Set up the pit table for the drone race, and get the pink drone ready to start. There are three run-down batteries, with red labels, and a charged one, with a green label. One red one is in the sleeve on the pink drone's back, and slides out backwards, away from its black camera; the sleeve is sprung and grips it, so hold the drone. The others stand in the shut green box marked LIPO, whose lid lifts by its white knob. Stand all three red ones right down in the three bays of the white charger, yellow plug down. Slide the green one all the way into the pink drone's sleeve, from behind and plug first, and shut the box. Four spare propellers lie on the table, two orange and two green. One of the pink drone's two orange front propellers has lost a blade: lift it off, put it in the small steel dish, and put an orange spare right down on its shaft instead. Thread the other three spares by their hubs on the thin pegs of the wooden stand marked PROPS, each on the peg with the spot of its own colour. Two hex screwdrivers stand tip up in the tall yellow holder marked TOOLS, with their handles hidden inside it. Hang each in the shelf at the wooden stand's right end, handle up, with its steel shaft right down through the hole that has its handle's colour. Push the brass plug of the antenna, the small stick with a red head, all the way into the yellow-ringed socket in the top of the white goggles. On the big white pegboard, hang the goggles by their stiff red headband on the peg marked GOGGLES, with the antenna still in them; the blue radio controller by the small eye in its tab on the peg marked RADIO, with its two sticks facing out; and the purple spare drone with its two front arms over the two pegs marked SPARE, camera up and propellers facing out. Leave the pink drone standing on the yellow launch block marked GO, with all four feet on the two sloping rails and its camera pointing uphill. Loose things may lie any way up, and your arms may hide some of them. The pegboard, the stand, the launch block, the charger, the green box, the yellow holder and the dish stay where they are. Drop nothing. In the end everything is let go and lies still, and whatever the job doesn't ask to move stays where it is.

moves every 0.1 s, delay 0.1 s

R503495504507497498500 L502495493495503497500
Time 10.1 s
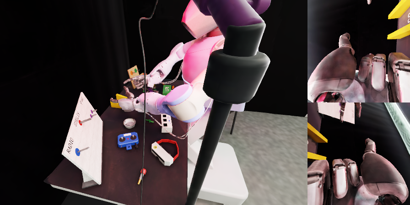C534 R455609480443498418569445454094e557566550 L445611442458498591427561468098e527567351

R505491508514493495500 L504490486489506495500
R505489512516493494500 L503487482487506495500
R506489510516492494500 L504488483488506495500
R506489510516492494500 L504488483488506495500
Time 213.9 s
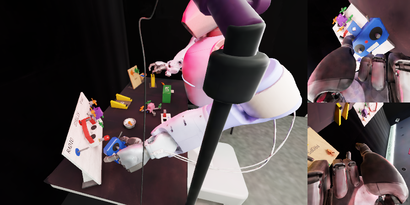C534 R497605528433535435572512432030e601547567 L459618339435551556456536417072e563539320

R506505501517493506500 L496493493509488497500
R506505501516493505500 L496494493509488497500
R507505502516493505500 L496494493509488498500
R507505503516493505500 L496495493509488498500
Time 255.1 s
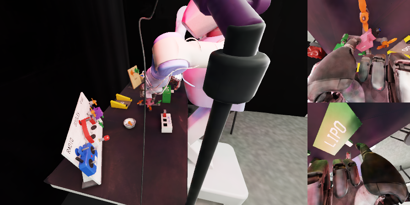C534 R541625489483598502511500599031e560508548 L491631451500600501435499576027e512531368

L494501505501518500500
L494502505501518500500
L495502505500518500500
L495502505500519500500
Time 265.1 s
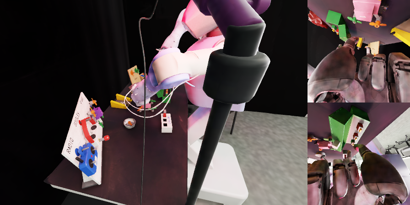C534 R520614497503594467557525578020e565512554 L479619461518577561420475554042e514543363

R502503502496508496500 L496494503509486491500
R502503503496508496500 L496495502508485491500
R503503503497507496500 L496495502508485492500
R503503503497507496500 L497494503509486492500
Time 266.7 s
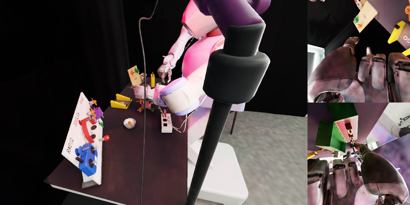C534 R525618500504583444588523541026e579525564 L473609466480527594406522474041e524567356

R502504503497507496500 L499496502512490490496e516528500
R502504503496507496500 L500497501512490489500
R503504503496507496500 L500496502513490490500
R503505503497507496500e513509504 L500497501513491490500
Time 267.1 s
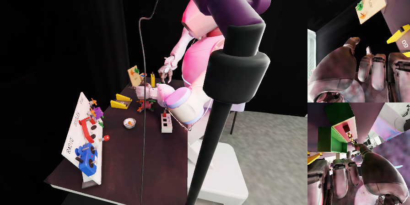C534 R526620501503579438593520530026e582528565 L472607466469513594415540466036e531578357

R502505503497508496500e514510504 L500498500514492490500
R501504504496508496500 L500498501515493490500
R502505504496507496505 L501497501515494490500
R502505503497507496505 L502497500515495490500
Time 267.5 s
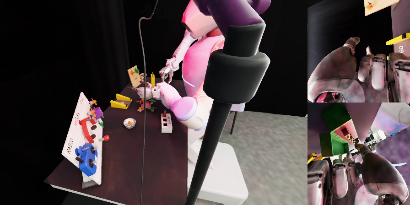C534 R527621502500575434597516519028e587532566 L472606466459498591426560468036e540589360

R502505503497507495500 L502498500516495491500e529525510
R502505503497507496500e513510502 L502498500516496492500e531524512
R501504503498504498500e513509502 L502500500509498495500
R501503502498504498500 L501499500508498496500
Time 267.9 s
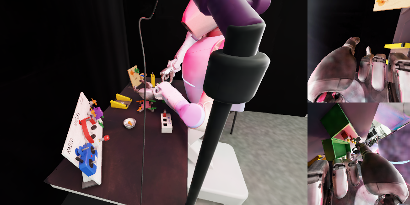C534 R527623503497571430599512509030e591535567 L473605466453484587435573479036e550597363

R501503502498505497500 L501498499511497494500
R501503502498504497500 L502499500510498494500
R501504503498504497500 L501498500510498495500e519512511
R501504503498505497500e512508501 L501498500512497494500e522513513
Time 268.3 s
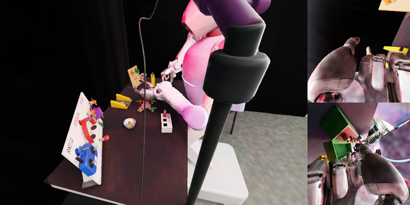C534 R528624504495569427600508502030e595538567 L473604465448474581442581489036e556601367

R501504503498505497500e513509501 L502500500511497494500
R501504502498505497500 L501498500511498495500
R501504502498505497500 L501498500512498494500
R502504502498505497500 L501499500511497494500
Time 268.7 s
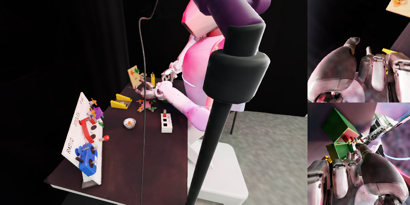C534 R528625505493566425600505494030e598540568 L473604465442466574450587501036e563605371

R502504503498505497500 L501498500511497494500
R501504503497505497500 L501498499511497494500
R500503502499503498500e506505500 L501498500506499497500e508503506
Re506504500 Le499500499
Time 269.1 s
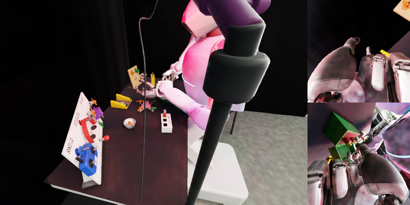C534 R529626506491564424599501489030e600542567 L473603465438461568455589509036e567606374

Re501501500 Le493498495
R501502501499502498500 L500499499504499498500
R501502501 L500499499504499498500
L501500501
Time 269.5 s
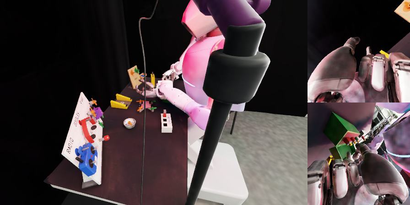C534 R529626506490563423599500487030e602543567 L474603465437460566457589512036e566606374

hold
hold
hold
hold
hold
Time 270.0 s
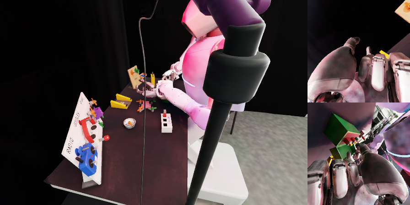C534 R529627506490564423599500487030e597542567 L474603465437460566457589512036e567606374

hold
R499505497500499500500
R498510494
R499513491501498500500
R500509495
R500508495
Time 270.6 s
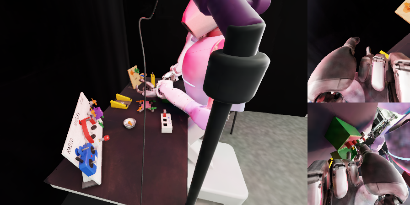C534 R528631503492564424599499489030e589541567 L474603465437460566457589512036e567606374

R499510493e489508499
R499507495e497509499
R499504498
R500503499
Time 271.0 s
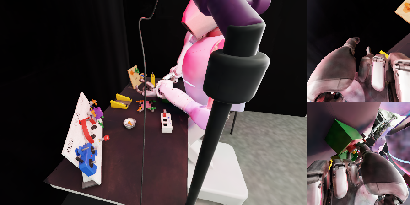C534 R528634501492564424599499489030e586542567 L474603465437460566457589512036e567606374

R499501499500499501488
R499500500500499501488
R499500500500500501494e504502501
Re505502501
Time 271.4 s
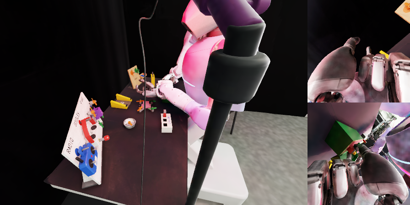C534 R528634501492564423599501490020e585543567 L474603465437460566457589512036e567606374

hold
hold
R500500500500500500490
R500500500500500500490
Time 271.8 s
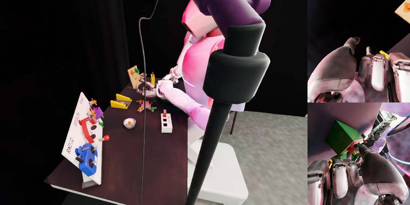C534 R528634501492564423599500490013e586543567 L474603465437460566457589512036e567606374

hold
hold
hold
R500491500
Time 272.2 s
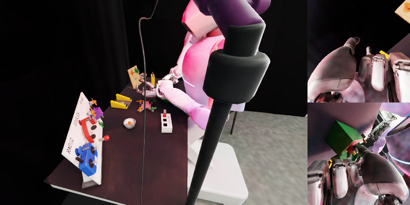C534 R528634501492564423599500490013e588543567 L474603465437460566457589512036e567606374

R500481500
R500478500
R500478500
R500475500
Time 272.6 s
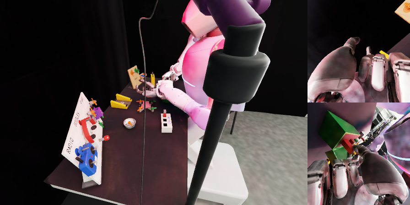C534 R528626501492564424599500490013e600544567 L474603465437460566457589512036e567606374

R499472500
R499483500
R500496501
hold
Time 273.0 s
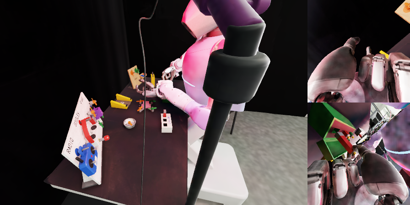C534 R528619501492564424599500489013e613548565 L474603465437460566457589512036e567606374

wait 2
R487481493495503496500
R475463486491506492500
R471458485490507492500
R471459485490507492500
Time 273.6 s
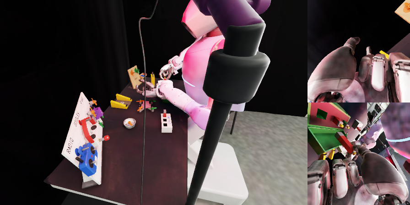C534 R519606497491556418598489482013e610547566 L474603465437460566457589512036e567606374

R472467487489507491500
R473474490488508491500
R479485494490507493500
R485493497493505495500
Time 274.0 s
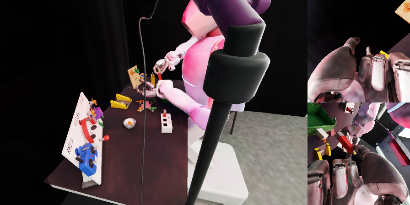C534 R508595492488542410592472474013e601542567 L474603465437460566457589512036e567606374

R487495498493505495500
R489495498494504496500
R488498498494504496500
R486499499492505495500
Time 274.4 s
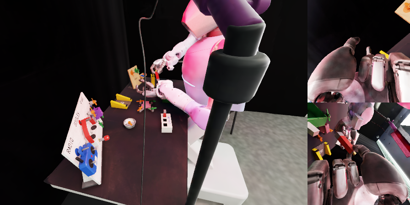C534 R503594492484533407588462472013e594539567 L474603465437460566457589512036e567606374

R486499499492506495500
R492499499495504497500
R492500499495503497500
R487501500492505495500
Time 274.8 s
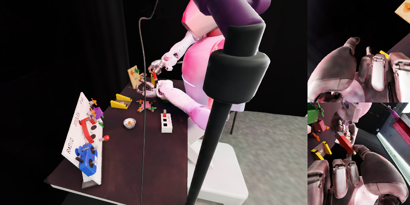C534 R499593491481526405584455470013e589537567 L474603465437460566457589512036e567606374

R486502500492506494500
R487503500492506494500
R486503500491506495500
R487503500491506495500
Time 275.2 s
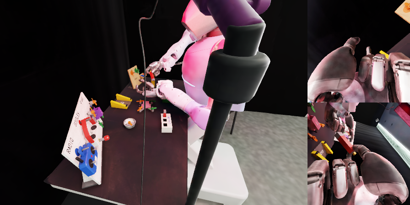C534 R492594491473514405576442470013e582537566 L474603465437460566457589512036e567606374

R487504500492506494500
R486504500492506494500
R487503499492506495500
R487502499491506495500
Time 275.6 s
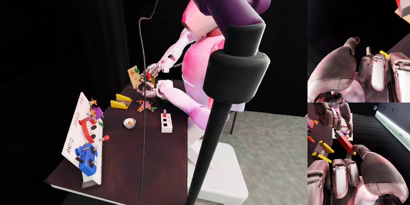C534 R487596491465504406568432472013e576538564 L474603465437460566457589512036e567606374

R486503499491506494500
R488503498492505494500
R488502498491505494500e493509498
R487502497491506494500e493510498
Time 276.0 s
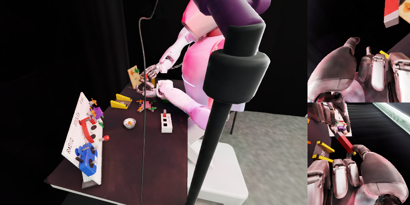C534 R481597490458495410559423476013e572540563 L474603465437460566457589512036e567606374

R488503497492505494500
R488502497492505494500
R489501496492505494500
R490501496493504495500
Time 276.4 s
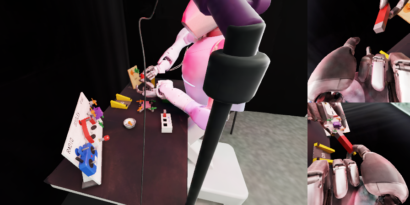C534 R476597489450489414550415482013e568542562 L474603465437460566457589512036e567606374

R492502497495503496500
R493501497495503496500
R493500497495503496500
R494501496496503497500
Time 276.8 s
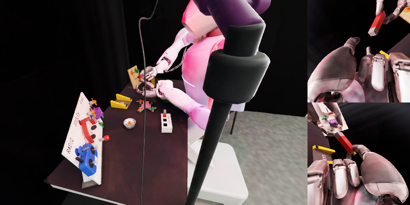C534 R473598488446486417545412486013e566543561 L474603465437460566457589512036e567606374

R495501496496502497500
R495501498497502497500
R495500498497502497500
R496500498497502498500e500506500
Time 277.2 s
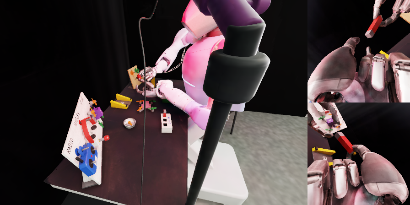C534 R471598486443483420541409490013e564545560 L474603465437460566457589512036e567606374

R497501498498501498500e500506500
R497502499498501498500
R496501499498502498500
R496500498498502498500
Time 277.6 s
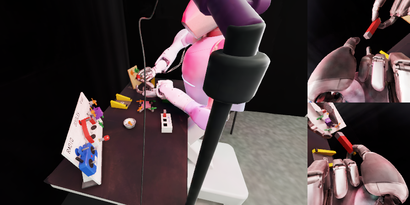C534 R470598486441482421538408492013e564546559 L474603465437460566457589512036e567606374

R496500498498502498500
R497501499498502498500
R497501499498501498500
R496500499498501498500
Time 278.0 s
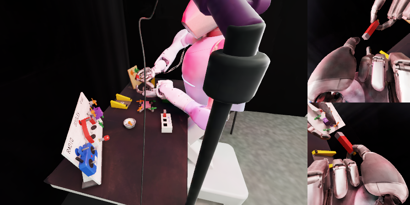C534 R468598485438481423535406495013e562547559 L474603465437460566457589512036e567606374

R496500498498501498500
R497501498498502498500
R497501498498502498500
R498500499
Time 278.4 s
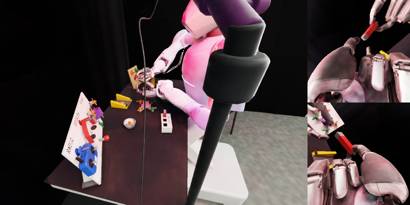C534 R467598484436481425532405497013e562547558 L474603465437460566457589512036e567606374

hold
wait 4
L498498502
L496497504500499501500
L496497505
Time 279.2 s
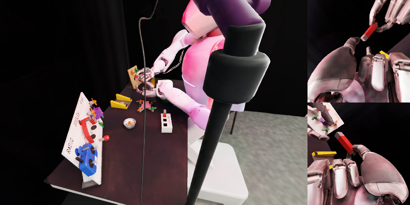C534 R467598484436481425532405497013e561547558 L473602466436460566456589512036e566606376

L496497505499499501500
L496497504
L497497504
L497497503499500501500
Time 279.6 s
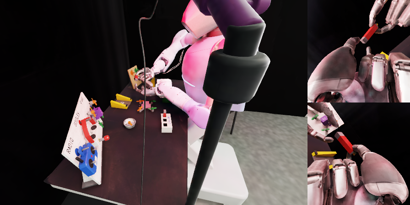C534 R467598484436481425532405497013e561547558 L471601467436460566455589511036e565606378

L498498502
L498498502e502501506
L498498503e503502507
L498499503
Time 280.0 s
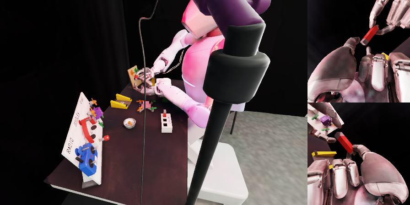C534 R467598484436481425532405497013e561547558 L470600469437460566455588510036e564607379

L497499503
L497498503
L497498503
L498499502
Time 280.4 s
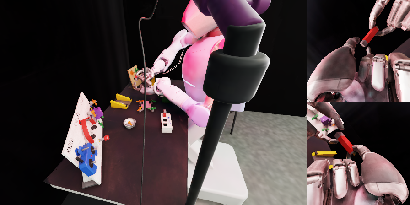C534 R467598484436481425532405497013e561547558 L469600470437460566454588510036e564607381

L498499502
L498499503
L498498503
L498499501500500500484
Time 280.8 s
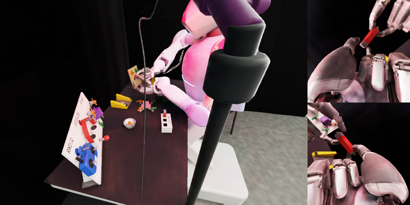C534 R467598484436481425532405497013e561547558 L469599470437460566454588510031e563607382

L499500500500500500484
L500500500500500500494
hold
hold
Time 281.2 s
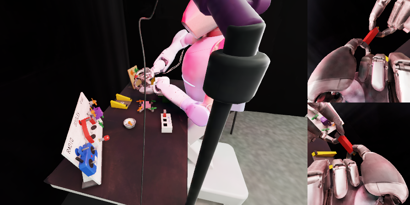C534 R467598484436481425532405497013e561547558 L468599471437460566454588510019e563607382

hold
hold
L500500500500500500489
L500500500500500500489
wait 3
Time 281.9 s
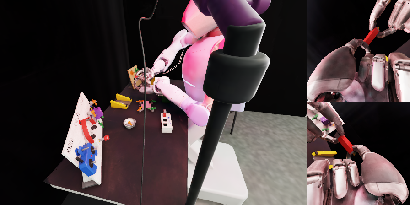C534 R467598484436481425532405497013e561547558 L468599470437459566454588510015e563607382

L500500500500500500504
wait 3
R500500500500500501509
R500500500500500501509
R500500500500500500518
R500500500500500500515
R500501500500500500508
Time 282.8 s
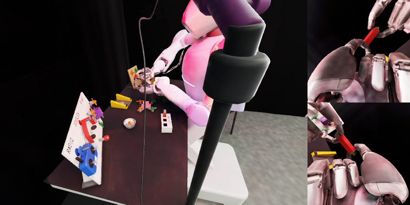C534 R467598484436481425533406497030e562547558 L468599471437459566454588510015e563607382

hold
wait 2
R505501504
R508502509
R509503511
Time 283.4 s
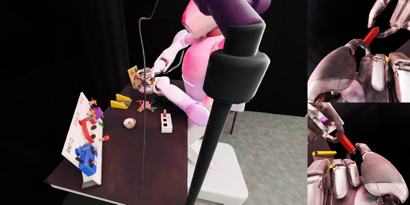C534 R469599487436481426533406497030e564547559 L468599471437459566454588510015e562606381

R509503509
R510503508502498501500 L503501495494502504500
R511503507504497502500 L506502490488505509500
R507502504503498501500 L504501492491504506500
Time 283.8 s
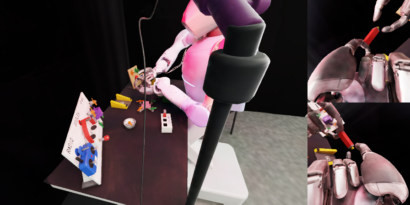C534 R473600490438482423534406495030e567546561 L470600469441462572449586504015e561605377

R508502502504497502500 L504501492492504506500
R512502503506496504500 L506501490488505509500
R508502503504498503500 L504501492491504506500
R507502501504497503500 L504501492491504506500
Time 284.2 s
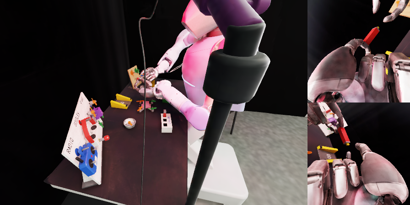C534 R476601491443485419539409490030e570545562 L472600465450468581441580496015e558602367

R511502500506495504500 L507501490488506509500e498491479
R507501501504497502500 L504501492492504506500e501495487
R507502500505497502500 L504502492492503505500
R510502500507496504500 L507501490488505508500
